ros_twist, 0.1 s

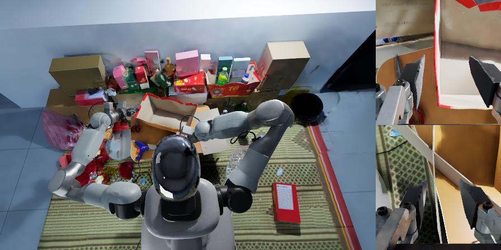R 362 19 440, 14 46 -88, 98 -22 4, 35. L 617 305 465, 62 -44 -65, -34 -90 28, 47. Camera -105 -35 1599, 46 0 -89, -5 -100 -2

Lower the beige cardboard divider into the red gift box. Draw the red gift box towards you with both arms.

right_twist: {linear: {x: 0.001, y: 0.036, z: -0.038}, angular: {x: -0.12, y: 0.04, z: 0.14}}
right_gripper: {position: 0.034}
left_twist: {linear: {x: 0.018, y: -0.004, z: -0.002}, angular: {x: 0.00, y: 0.00, z: 0.00}}
left_gripper: {position: 0.046}
